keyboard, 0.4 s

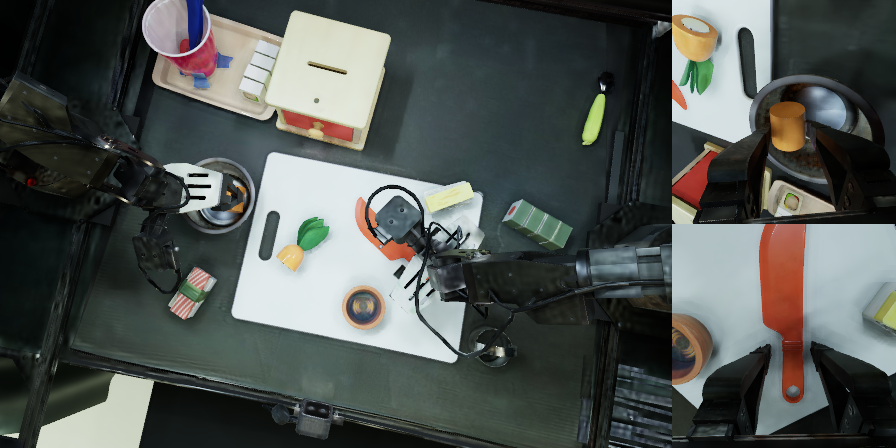R 126 683 26, -16 98 14, 70 1 72, 38. L -167 658 121, 41 91 -4, -91 41 10, 35. Camera 704, 0 99 12, 100 0 0

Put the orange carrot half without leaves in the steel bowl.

R> a1 r1 s1 x38 L> d1 f1 z15
